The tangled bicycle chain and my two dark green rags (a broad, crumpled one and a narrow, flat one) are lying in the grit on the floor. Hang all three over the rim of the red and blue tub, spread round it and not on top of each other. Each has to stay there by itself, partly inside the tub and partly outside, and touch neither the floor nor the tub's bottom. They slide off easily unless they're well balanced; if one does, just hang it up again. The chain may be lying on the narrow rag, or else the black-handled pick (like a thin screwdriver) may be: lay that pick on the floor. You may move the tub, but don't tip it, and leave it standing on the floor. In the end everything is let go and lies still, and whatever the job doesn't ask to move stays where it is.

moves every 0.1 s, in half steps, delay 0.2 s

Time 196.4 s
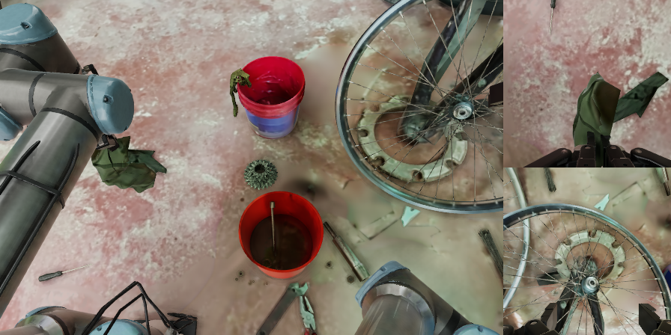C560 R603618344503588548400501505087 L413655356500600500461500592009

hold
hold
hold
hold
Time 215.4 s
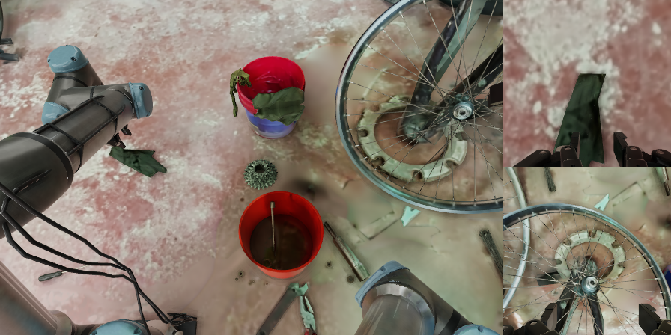C560 R603618344503588548400501505087 L391706395500600500522499597041

L500548498
L500526498
L500512500
hold
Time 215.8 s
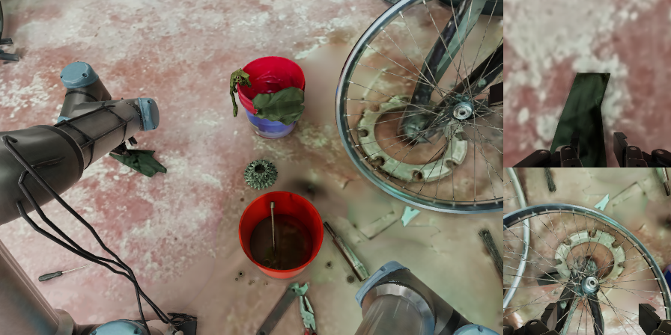C560 R603618344503588548400501505087 L391718395500600500522500597041

L500494500
L500492500
L500490500
L500490502
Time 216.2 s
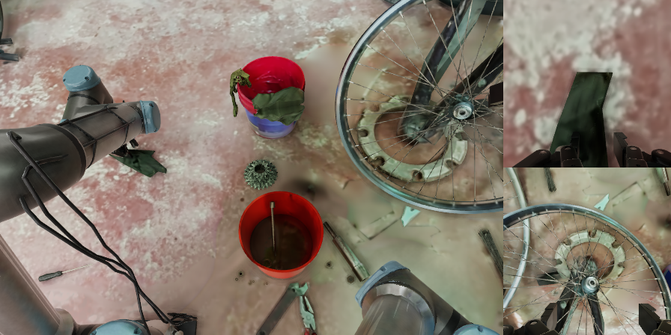C560 R603618344503588548400501505087 L391720395500600500522500597041

L500490502
L500494502
hold
hold
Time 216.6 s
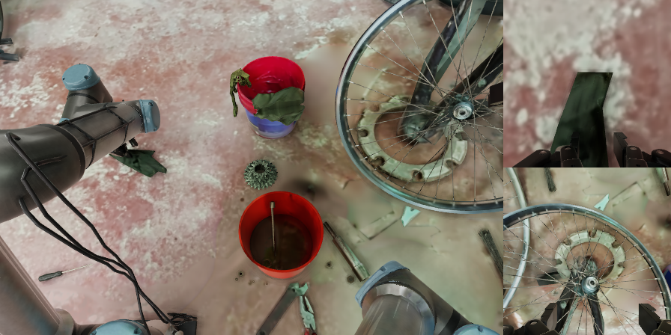C560 R603618344503588548400501505087 L391719395500600500522500597041

hold
hold
hold
L500502500500500500460
L500504500500500500460
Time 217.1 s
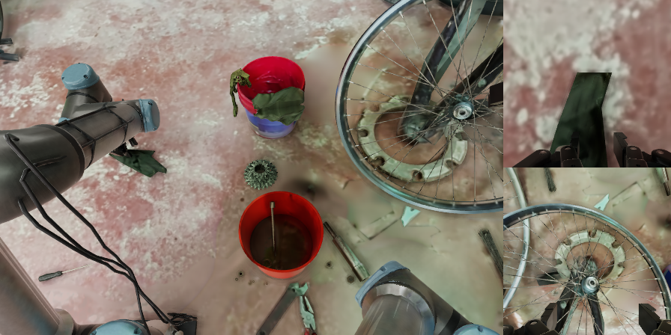C560 R603618344503588548400501505087 L391718395500600500522500597041

L500504498498500500460
L500504498
L500504498498500500466
L500502498500500500480
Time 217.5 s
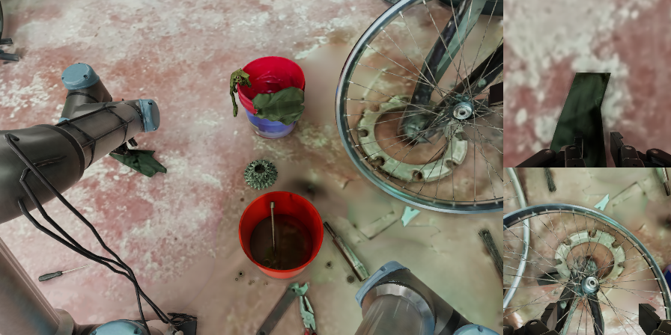C560 R603618344503588548400501505087 L391718396500600500522500597026

L500500502500500500492
L500498502500500500492
L500498502500500500492
hold
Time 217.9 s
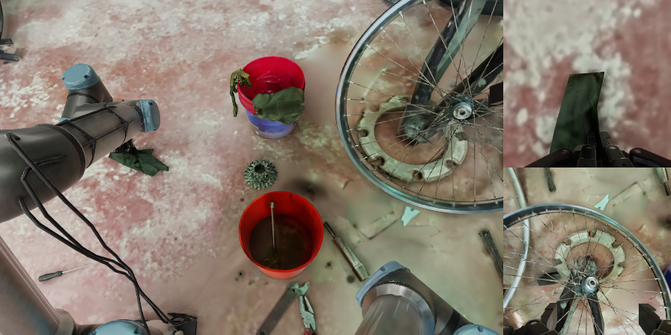C560 R603618344503588548400501505087 L391719395500600500522500597007

hold
hold
hold
hold
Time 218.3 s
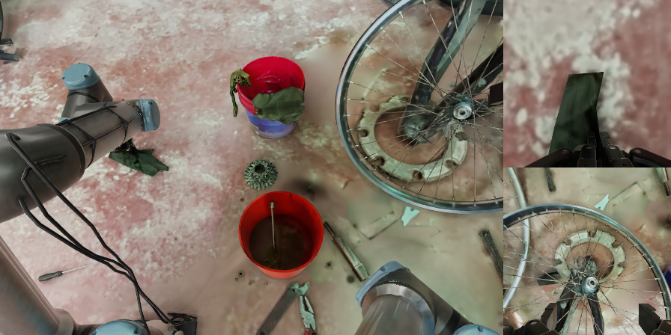C560 R603618344503588548400501505087 L391719395500600500522500597007

hold
L500502500
L500504500
L500500500
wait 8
L500452500
L500404500
L504358504
L509328509
L509360507
L519356519502512498492
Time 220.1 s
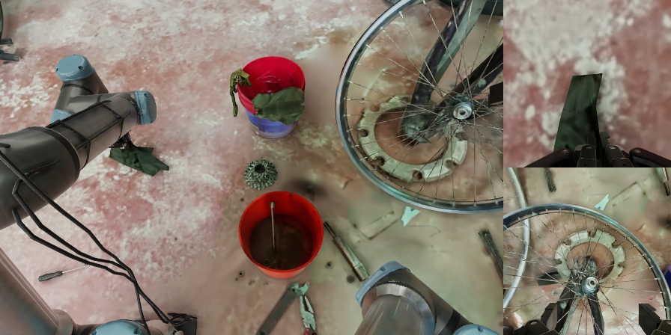C560 R603618344503588548400501505087 L391710395500600499522501598007

L530352526502524496493
L545342541504538496493
L558332550504546494493
L549368543504538496493
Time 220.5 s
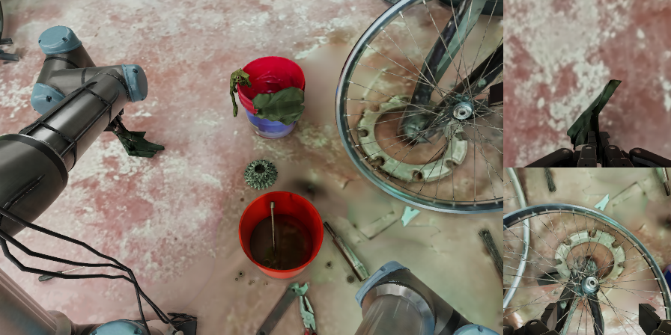C560 R603618344503588548400501505087 L393692397501600500526500597007

L553366547504540494493
L555362548506540494493
L562350556506546494493
L568338560506548494493
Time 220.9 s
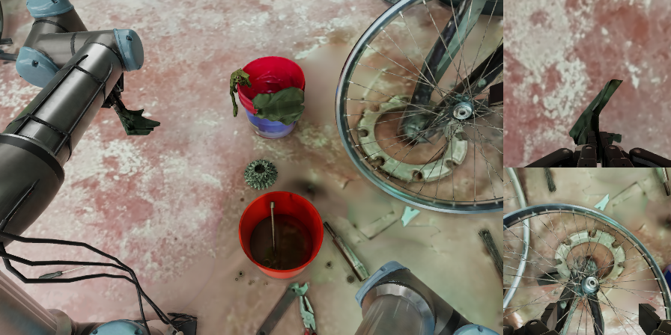C560 R603618344503588548400501505087 L399674403503600501542498591007

L553374547504538496493
L555372548504540494493
L558368550504542494493
L564354556504546494493
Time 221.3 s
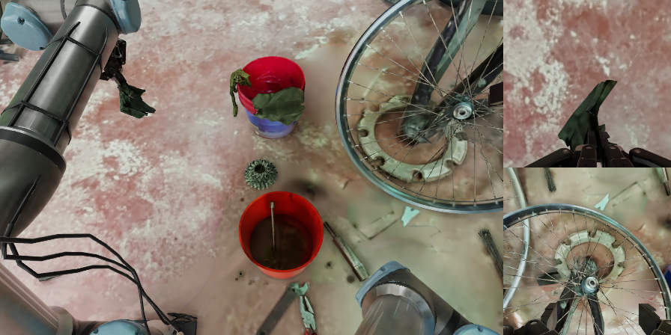C560 R603618344503588548400501505087 L406656410506600502558495581007

L568342562504550494493
L555376548504538496493
L538416531502526496493
L523452518502516498493
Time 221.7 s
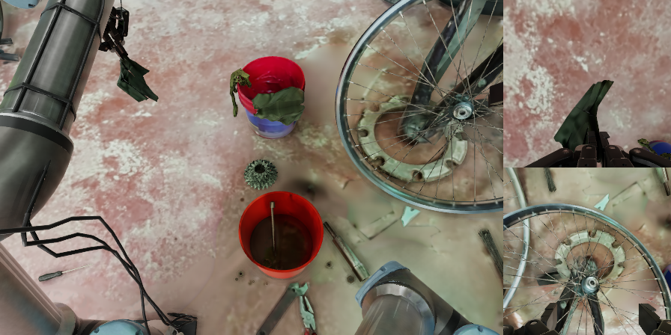C560 R603618344503588548400501505087 L413639416509600502571492570007

L513478509500508498493
L506490506
L504496502
L502500502
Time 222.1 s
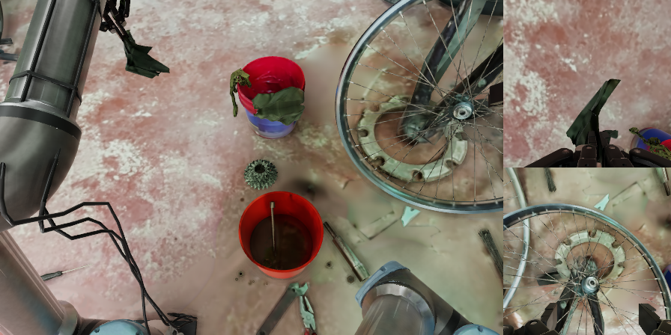C560 R603618344503588548400501505087 L416631419510599502577491563007

hold
hold
hold
hold
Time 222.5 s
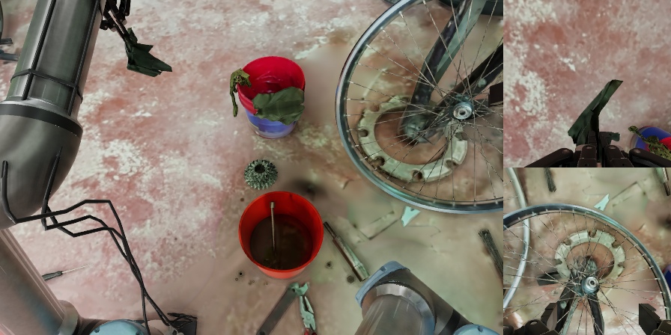C560 R603618344503588548400501505087 L417631420510599502577491563006

hold
hold
hold
hold
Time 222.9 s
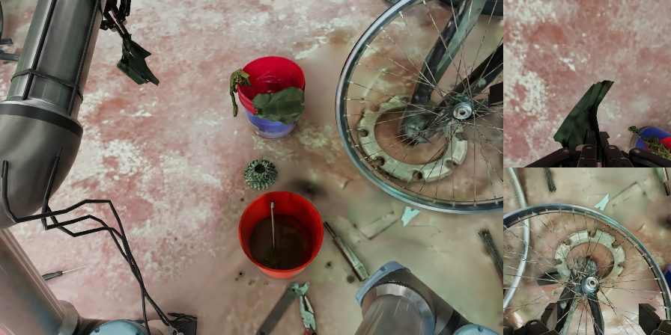C560 R603618344503588548400501505087 L417631420510599502577491563006

hold
hold
hold
hold
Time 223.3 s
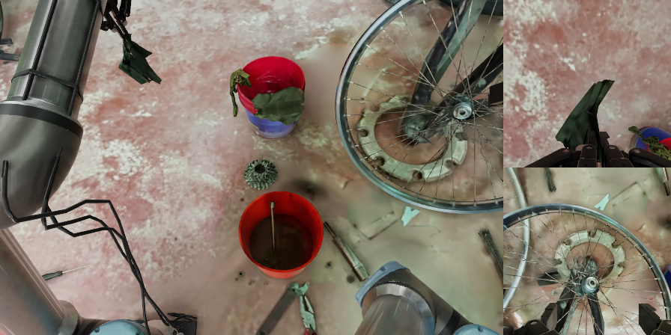C560 R603618344503588548400501505087 L417632420510599502577491563006

hold
hold
hold
hold
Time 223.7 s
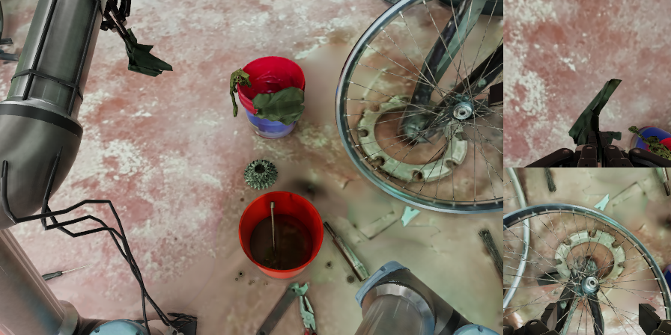C560 R603618344503588548400501505087 L417631420510599502577491563006

hold
hold
hold
hold
